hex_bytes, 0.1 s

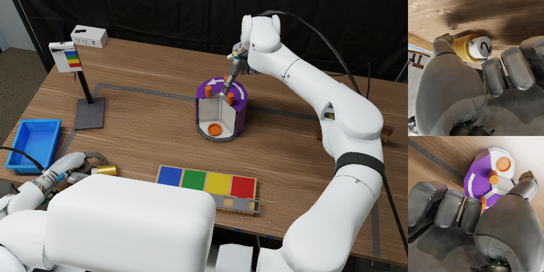R 93 857 810, -17 95 -27, -33 -31 -89, 93, tips -35 -103 244, -33 -216 245, -3 -139 141, 17 -141 135, 35 -148 125. L -327 1078 629, 64 77 7, -12 0 99, 55, tips -66 133 225, -65 199 226, -30 149 127, -9 151 124, 10 157 116. Camera 1093, 0 81 58, 100 0 0

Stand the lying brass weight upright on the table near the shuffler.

80080080080080080008580080080080080080080080080080080080080080080080080080080080080070C800800800800800800800800800800800800800800800
